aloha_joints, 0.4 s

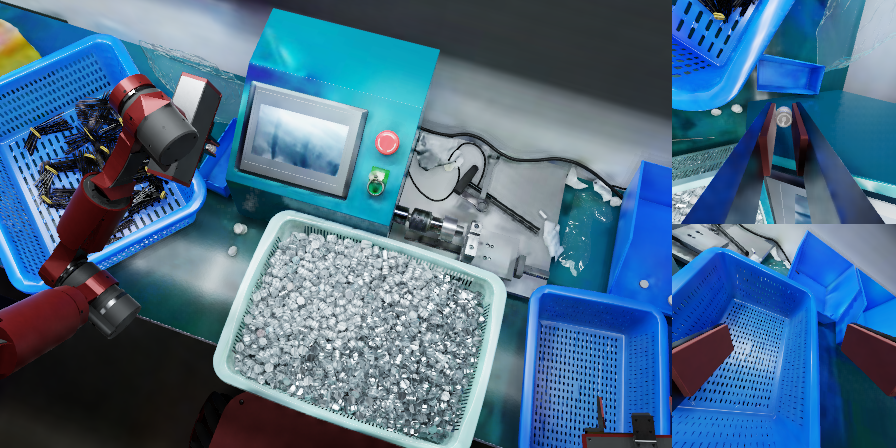R joints 93 -61 -80 -133 26 83 -15, 395 -424 168, 79 -1 -61, 28 -88 37, 92. L joints -125 -89 115 -105 -10 119 -119, 578 348 194, 30 -2 -95, 95 -1 30, 13. Camera 173 -26 1096, 35 12 -93, 33 -94 0
[-2.177, -1.562, 2.010, -1.833, -0.177, 2.082, -2.073, 0.14, 1.617, -1.071, -1.397, -2.321, 0.450, 1.452, -0.263, 1.00]

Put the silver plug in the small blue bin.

[-2.233, -1.605, 1.896, -1.419, -0.155, 1.792, -2.051, 0.00, 1.617, -1.071, -1.397, -2.321, 0.450, 1.452, -0.263, 1.00]
